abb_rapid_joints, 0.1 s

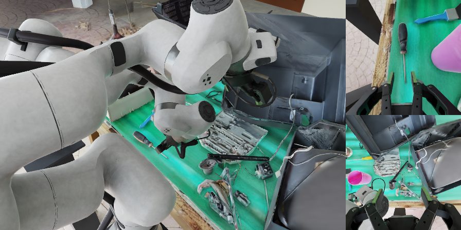R joints -3 -64 -7 -159 -4 127 -5, 353 -365 424, 52 -2 -85, -1 -100 2, 85. L joints 70 -50 -125 -106 -26 105 -132, 276 -110 65, -7 53 -85, 100 6 -4, 40. Camera -179 -629 865, 52 53 -67, 72 -70 0
T_ROB_R: MoveAbsJ [-3.3,-63.8,-7.1,-159.5,-3.7,127.0,-4.8], vmax, fine, tool0;
T_ROB_R: g_MoveTo 85.4;
T_ROB_L: MoveAbsJ [69.8,-50.2,-125.0,-106.2,-26.3,104.5,-132.3], vmax, fine, tool0;
T_ROB_L: g_MoveTo 39.7;

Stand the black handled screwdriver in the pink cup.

T_ROB_L: MoveAbsJ [69.4,-52.3,-124.3,-104.1,-24.7,102.0,-135.1], vmax, fine, tool0;
T_ROB_L: g_MoveTo 40.1;
